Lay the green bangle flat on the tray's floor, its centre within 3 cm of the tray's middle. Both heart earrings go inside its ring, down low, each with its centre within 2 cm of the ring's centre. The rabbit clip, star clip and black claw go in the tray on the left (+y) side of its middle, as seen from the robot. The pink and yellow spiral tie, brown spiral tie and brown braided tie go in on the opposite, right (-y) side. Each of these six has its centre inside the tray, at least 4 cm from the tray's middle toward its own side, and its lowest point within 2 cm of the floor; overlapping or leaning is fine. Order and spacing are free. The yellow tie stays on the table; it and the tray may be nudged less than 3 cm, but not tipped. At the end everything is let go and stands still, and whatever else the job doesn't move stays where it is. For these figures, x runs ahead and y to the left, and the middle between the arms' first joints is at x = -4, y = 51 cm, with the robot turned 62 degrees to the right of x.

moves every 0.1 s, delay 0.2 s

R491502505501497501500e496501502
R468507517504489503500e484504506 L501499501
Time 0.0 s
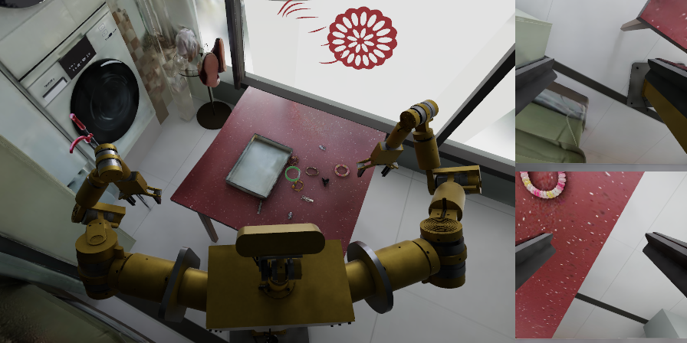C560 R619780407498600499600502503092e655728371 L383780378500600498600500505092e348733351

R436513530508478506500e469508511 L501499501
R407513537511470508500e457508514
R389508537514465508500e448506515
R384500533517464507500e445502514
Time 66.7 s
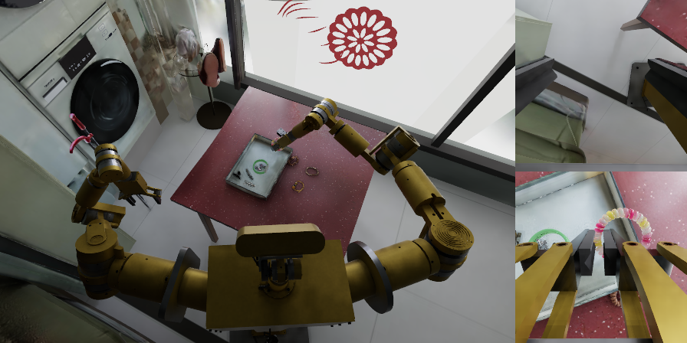C560 R515781448468589533574501568009e604710384 L383780378500600498600500505092e348733351

hold
hold
hold
R498505500500500500490
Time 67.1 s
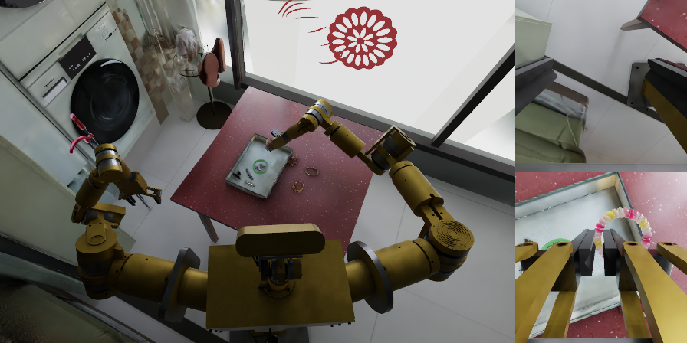C560 R511781448468588534573500569009e600710383 L383780378500600498600500505092e348733351

R495509500
R495511500
R495512499
R496512499
R497512499
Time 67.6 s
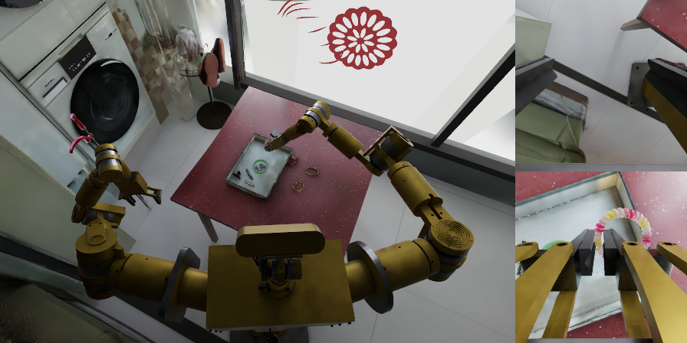C560 R510783448468588534573500568009e599711383 L383780378500600498600500505092e348733351

R498513499
R498513499
R499513499
R500513499
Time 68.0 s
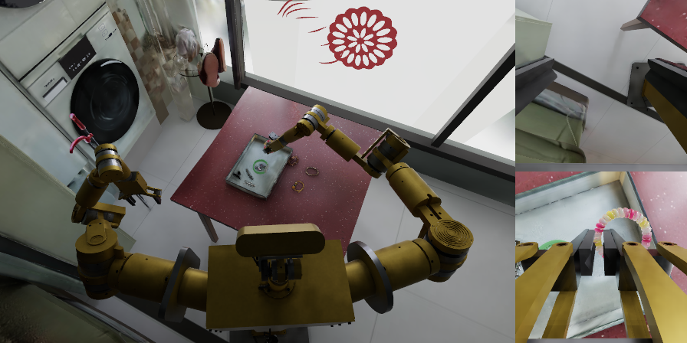C560 R508788448468588534573500568009e598713382 L383780378500600498600500505092e348733351

R500513499
R500513499
R500510499
R500507499
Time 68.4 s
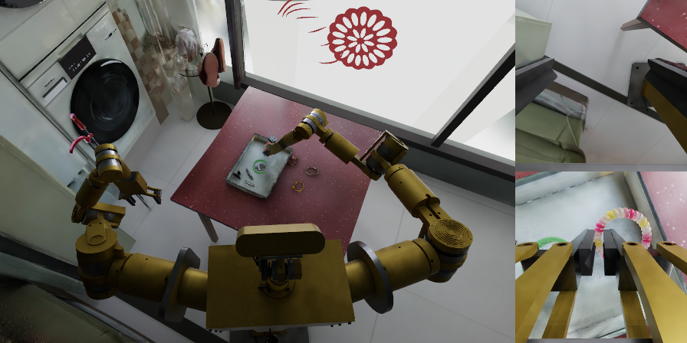C560 R508793448468588534573500568009e597715381 L383780378500600498600500505092e348733351

R500504500500500500514
R500502500500500500511
R500495499500499500510
R500489499
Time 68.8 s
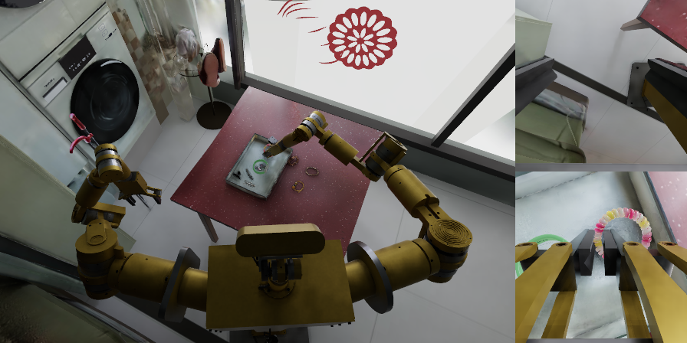C560 R508795448468588534573500568013e597716381 L383780378500600498600500505092e348733351

R500486501
R500485501
R501485500500498500500
R503486500500496500500
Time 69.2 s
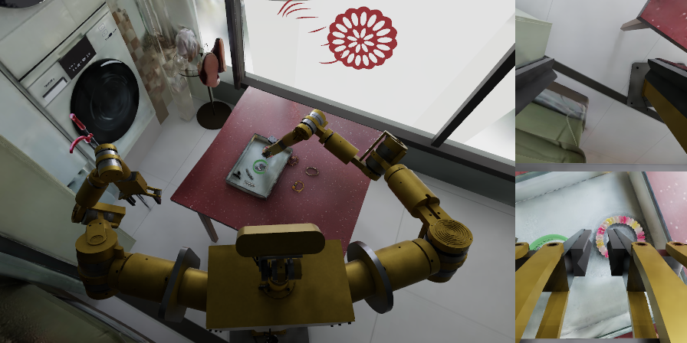C560 R508792448468588534572500569018e597715381 L383780378500600498600500505092e348733351

R505488499500494500505
R507488498500491500505
R505493499500494500500
R503498502
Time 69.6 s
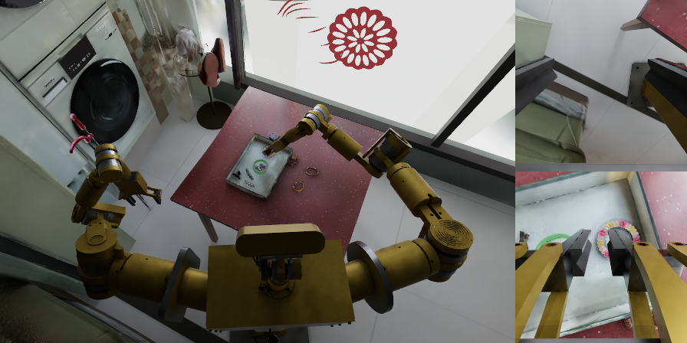C560 R509787447465588531566500575020e599713383 L383780378500600498600500505092e348733351

hold
hold
R505500497499499499500e504501500
R519501490498494496500e510502501
R536502481497488492500e518504502
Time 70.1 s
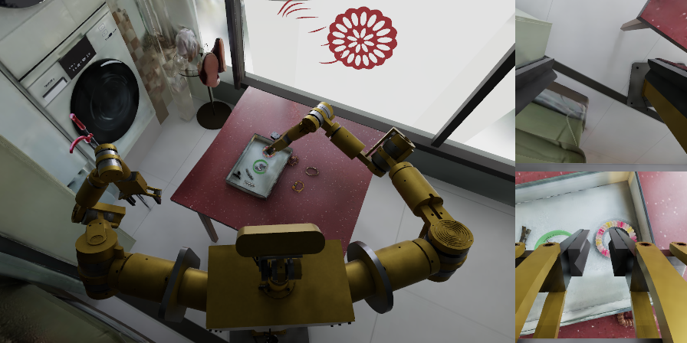C560 R510785446464589530564500577022e602712383 L383780378500600498600500505092e348733351

R552501474495484489500e524504502
R562499469494481488500e528505502
R567496467494480488500e530505501
R567494467494480489500e530504500
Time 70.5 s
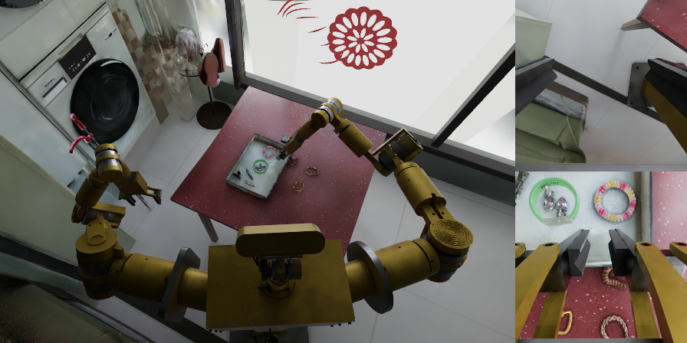C560 R527785438472594518546496589022e608713384 L383780378500600498600500505092e348733351

R562492470494482491500e527503499
R550492477495486493500e522502499
R531495486497492496500e514501499
R512498495499497499500e507501499
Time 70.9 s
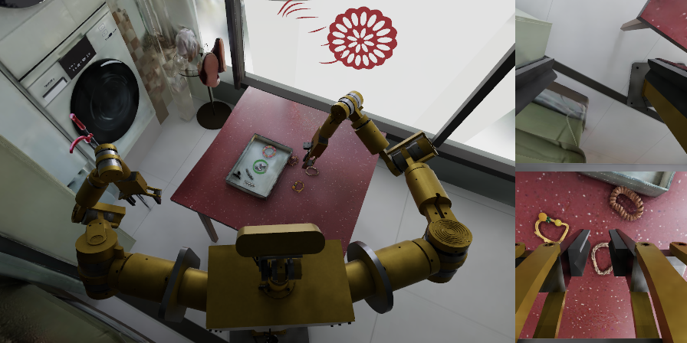C560 R553782425484599504517499599022e619715385 L383780378500600498600500505092e348733351

R503500500
hold
hold
hold
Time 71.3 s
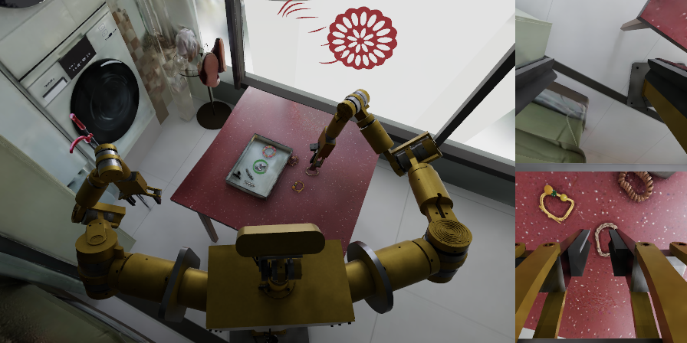C560 R559782423486599502512500599022e622715385 L383780378500600498600500505092e348733351

R502506499
R503511498
R504514497500499500500
R503514497
R503515498
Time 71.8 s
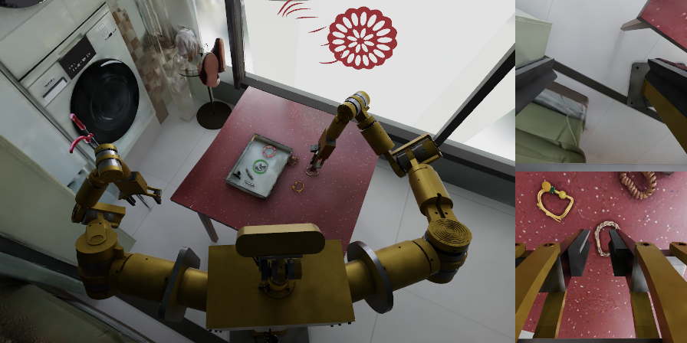C560 R559784422485599502512500599022e623716384 L383780378500600498600500505092e348733351

R503515499500499500500
R502515498
R502515498
R501515499
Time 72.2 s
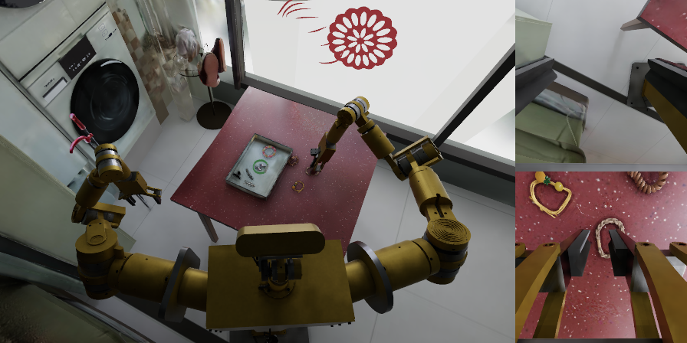C560 R560790422485599502510500599022e625720383 L383780378500600498600500505092e348733351

R501515500
R501515499
R501514499
R501509499
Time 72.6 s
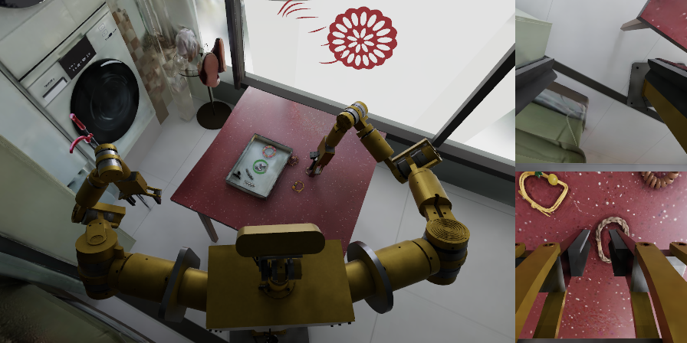C560 R560796421485599502510500599022e626723382 L383780378500600498600500505092e348733351

R500505499
R500504500
R500503500500500499495
R500502500500500499495
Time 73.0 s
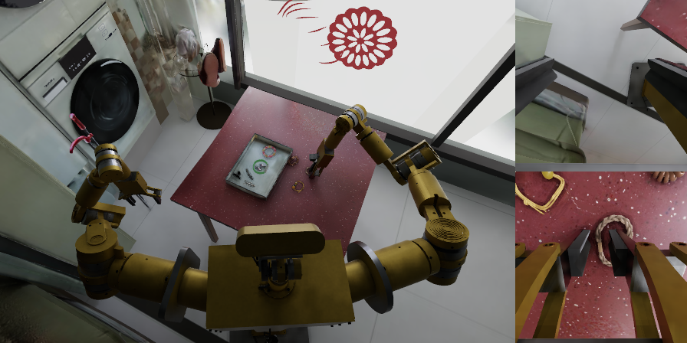C560 R560799421485599501510500599022e626724381 L383780378500600498600500505092e348733351

R499500500500500500495
R500500500500500500493
R500501500500500500495
R500500500500500500493
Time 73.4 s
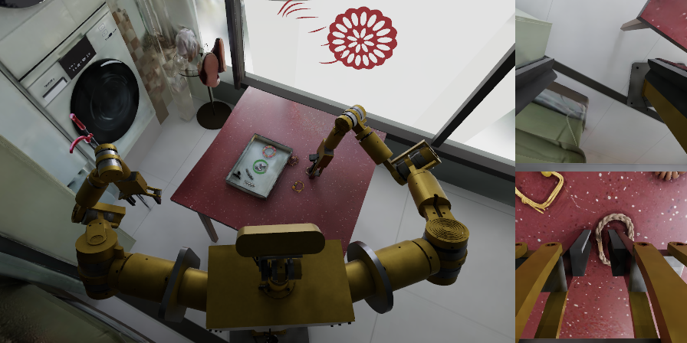C560 R560799421486599501510500599019e626724381 L383780378500600498600500505092e348733351

R500500501500500500493
R500501501500500500495
R501501501500500500495
R500500500500500500495
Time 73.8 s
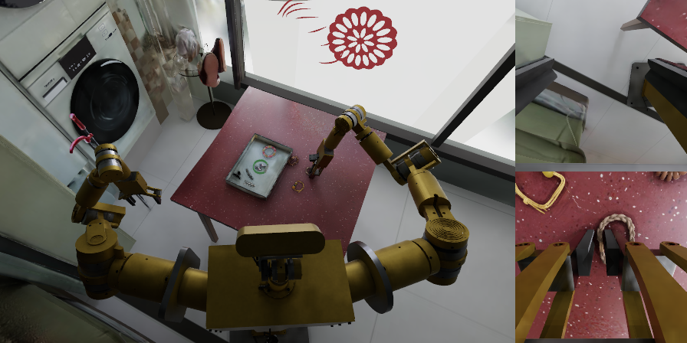C560 R560799421485599501510500599011e626724381 L383780378500600498600500505092e348733351

R501500500500500500495
R500500500500500500495
R500501500500500500495
R500501500500500500495
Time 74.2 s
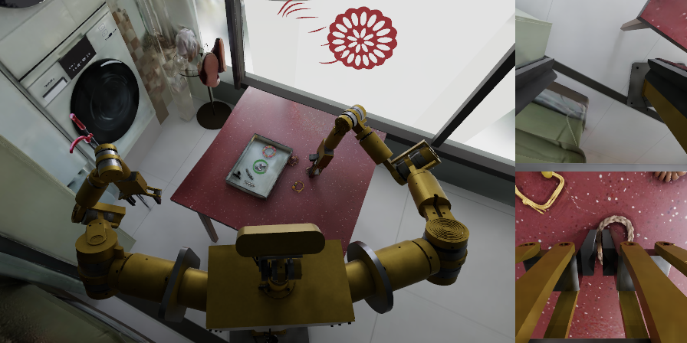C560 R560799421485599501510500599006e626724381 L383780378500600498600500505092e348733351

R500494500500500500507
R500488500
R500486500
R500486501
R499486502501502500500
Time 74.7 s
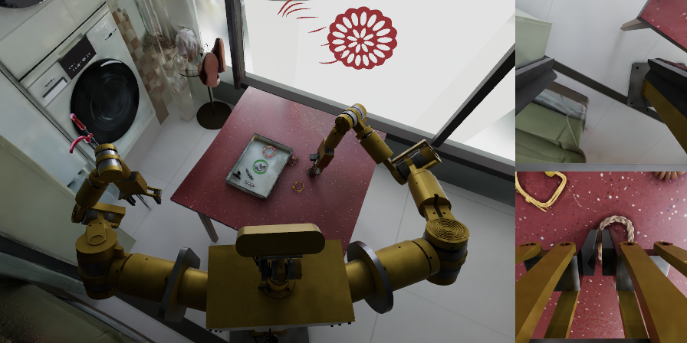C560 R561797421486599501510501600005e625723381 L383780378500600498600500505092e348733351

R498486503501504500500
R495487504500507500500
R493488505500510500500
R494492503500506500500
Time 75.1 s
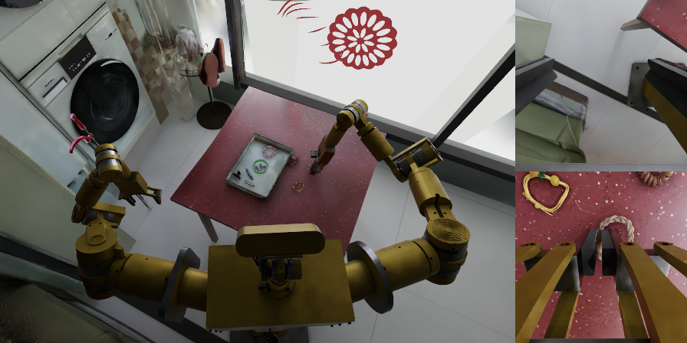C560 R561792421486599502515500599005e625721382 L383780378500600498600500505092e348733351

R498497501
hold
hold
hold
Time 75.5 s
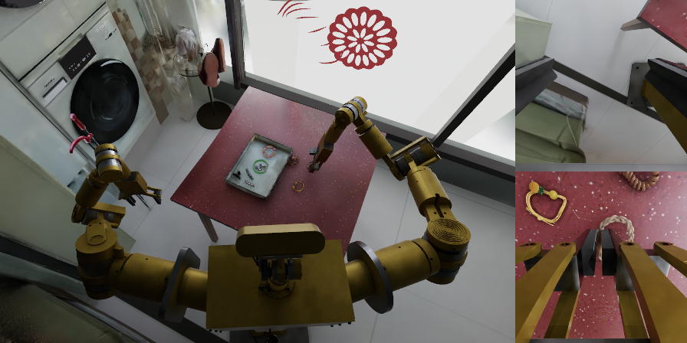C560 R559789422486599503522500598005e622720383 L383780378500600498600500505092e348733351

R488499509502504502500e494501500
R460495532505513507500e476501501
R432491551507522513500e456500501
R420489553507525515500e446498498
R427491541505521513500e449497496
R449494522502513509500e463496496
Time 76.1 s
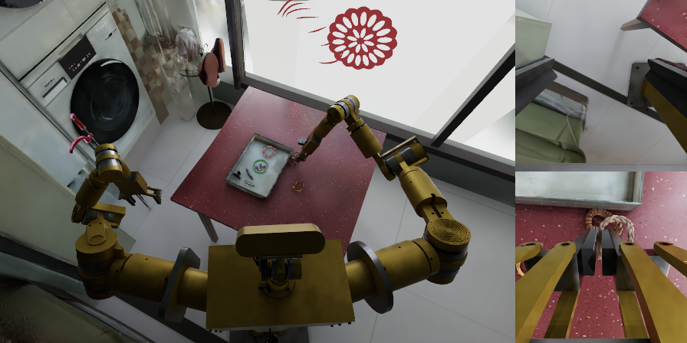C560 R541787438476596515545497589005e612720383 L383780378500600498600500505092e348733351

R477497505500504504500e483498498
R494499499
hold
hold
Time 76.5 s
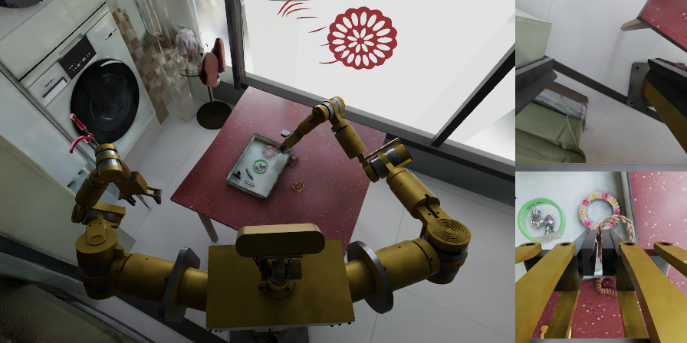C560 R523785446469592522559501581005e599719381 L383780378500600498600500505092e348733351

hold
R502505500500500500490
R502509500
R502512499
R502512499
R502513499
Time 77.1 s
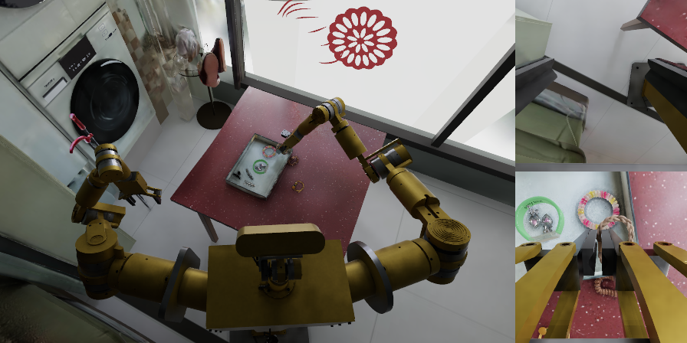C560 R523786446469592522559501581005e600720381 L383780378500600498600500505092e348733351

R501513500
R500512500
R500512499
R500510499
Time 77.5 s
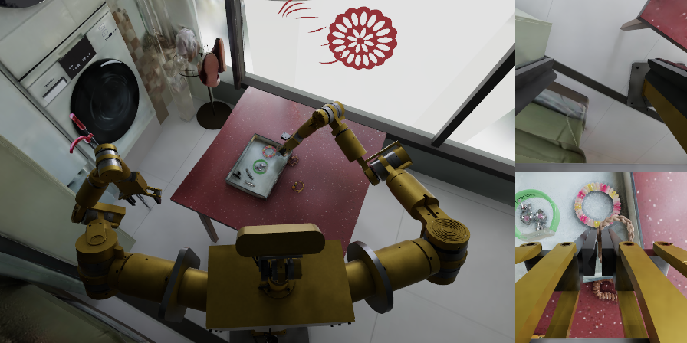C560 R524791446468592522559501581005e600723380 L383780378500600498600500505092e348733351

R500507500
R500503500500500499515
R500501500500500500515
R500495500500500500513
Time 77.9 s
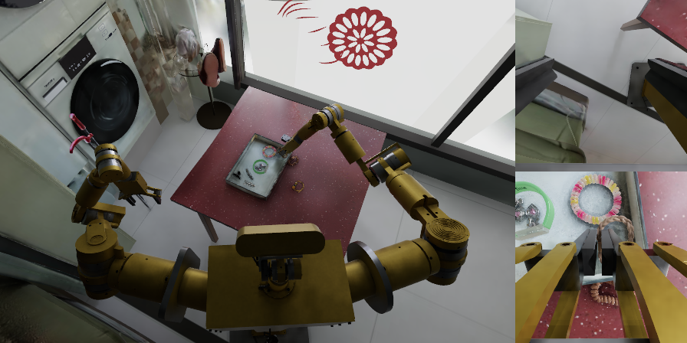C560 R524794447469592522559500580005e600724379 L383780378500600498600500505092e348733351

R501491499
R500488499
R500487501
R500487501
